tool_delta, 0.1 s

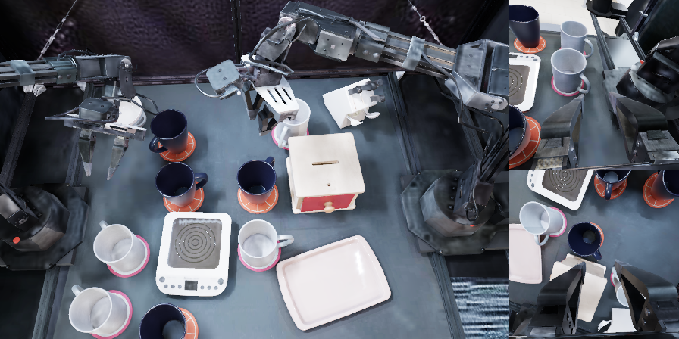R -5 601 402, -26 94 -21, -41 9 91, 37. L -328 674 335, -21 47 -86, -96 -25 10, 31. Camera 839, -1 89 45, 100 2 0

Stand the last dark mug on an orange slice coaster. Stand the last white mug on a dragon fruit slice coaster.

done
